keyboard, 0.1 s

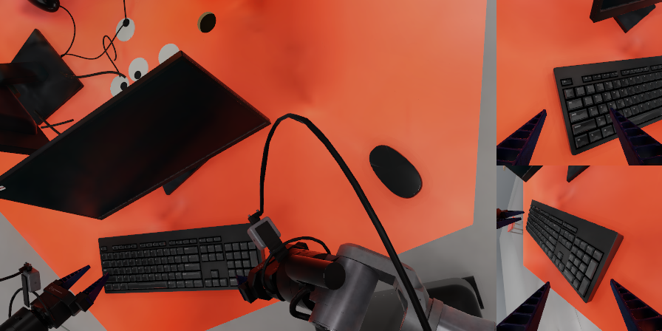R -352 792 -127, -80 60 4, 54 68 50, 83. L -777 807 -173, 28 74 62, 95 -28 -10, 87. Camera 862, -42 90 8, 91 42 0

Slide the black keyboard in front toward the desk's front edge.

R> a1 f3 s1 L> d2 f2
